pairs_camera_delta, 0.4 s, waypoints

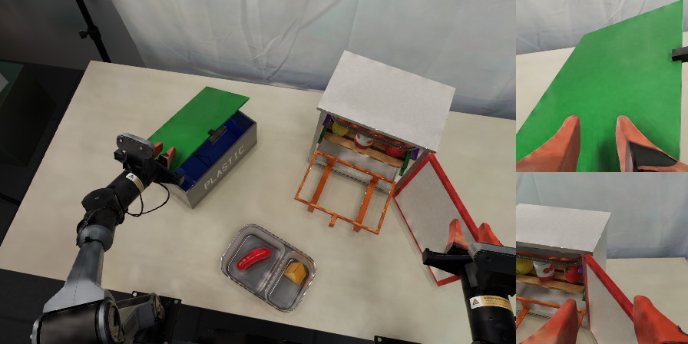R 362 98 632, 19 -72 67, 98 16 -11, 40. L -218 -50 865, 34 -54 77, 92 37 -15, 25. Camera 970, 0 -43 -90

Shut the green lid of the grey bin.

R: position x=+0 y=+0 z=+0 grip=+1 | L: position x=+28 y=+58 z=+67 rotation rx=-11.3 ry=-3.0 rz=+3.2 grip=+1
